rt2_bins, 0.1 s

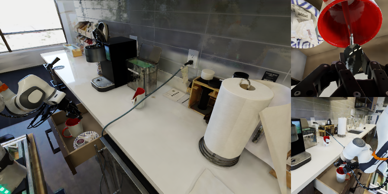R 354 215 158, 49 -19 -85, 37 93 1, 33. Camera 244 -578 749, 53 65 -55, 77 -63 0

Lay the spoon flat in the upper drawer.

0 129 128 142 128 127 128 255
